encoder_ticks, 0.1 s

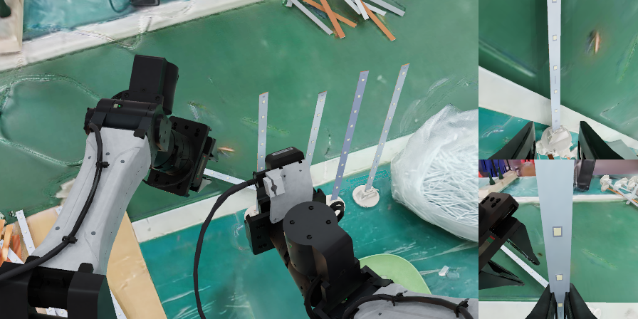R joints 20 85 25 45 15 5, 390 -138 144, 97 6 -24, 6 -100 -2, 9. L joints -27 142 130 -56 20 -78, 475 -81 73, 15 -46 -88, 69 -58 42, 31. Camera 2 4 848, 51 -15 -84, -32 -95 -3
2271,3012,2330,2563,2223,2110,9,1736,3663,3524,1410,2271,1160,31

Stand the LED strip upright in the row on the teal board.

2278,3034,2314,2575,2258,2135,0,1726,3705,3551,1419,2236,1152,30
